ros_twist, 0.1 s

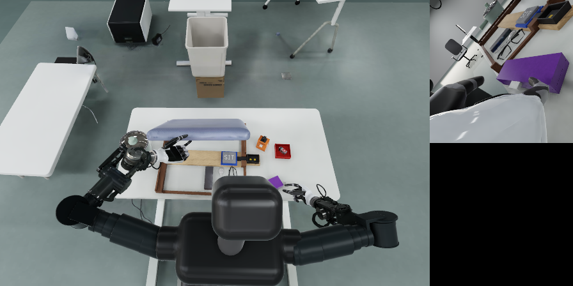R 317 -287 89, 17 96 -23, 66 -28 -70, 59, tips 9 145 168, 8 216 171, -6 152 121, -27 157 118, -48 161 114. L 415 180 374, 75 -61 25, 19 -16 -97, 60, tips 38 116 191, 41 188 195, 43 128 145, 61 132 143, 79 133 137. Camera -109 29 1241, 50 3 -86, 4 -100 -1

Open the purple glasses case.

right_twist: {linear: {x: -0.067, y: 0.112, z: -0.092}, angular: {x: 0.81, y: 0.36, z: -1.05}}
right_gripper: {position: 0.065}
right_thumb: {thumb_x: 0.000, thumb_y: 0.000, thumb_z: 0.000}
right_index: {index_x: 0.000, index_y: 0.000, index_z: 0.000}
right_middle: {middle_x: 0.000, middle_y: 0.000, middle_z: 0.000}
right_ring: {ring_x: 0.000, ring_y: 0.000, ring_z: 0.000}
right_little: {little_x: 0.000, little_y: 0.000, little_z: 0.000}
left_twist: {linear: {x: 0.000, y: 0.000, z: 0.000}, angular: {x: 0.00, y: 0.00, z: 0.00}}
left_gripper: {position: 0.065}
left_thumb: {thumb_x: 0.000, thumb_y: 0.000, thumb_z: 0.000}
left_index: {index_x: 0.000, index_y: 0.000, index_z: 0.000}
left_middle: {middle_x: 0.000, middle_y: 0.000, middle_z: 0.000}
left_ring: {ring_x: 0.000, ring_y: 0.000, ring_z: 0.000}
left_little: {little_x: 0.000, little_y: 0.000, little_z: 0.000}
